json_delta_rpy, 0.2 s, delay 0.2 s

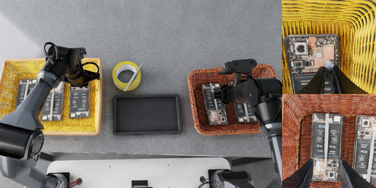R 265 -291 143, 32 1 -95, 7 -100 1, 33. L 348 199 54, 6 -2 -100, 2 -100 2, 11. Camera -1 4 861, 35 -2 -94, -2 -100 1

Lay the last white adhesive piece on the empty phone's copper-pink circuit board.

{"right": {"position": {"x": -0.1, "y": -0.2, "z": 0.4}, "grip": 0.35}, "left": {"position": {"x": -0.4, "y": 0.0, "z": -0.4}, "rotation": {"roll": 0.1, "pitch": 0.0, "yaw": -0.2}, "grip": 0.05}}
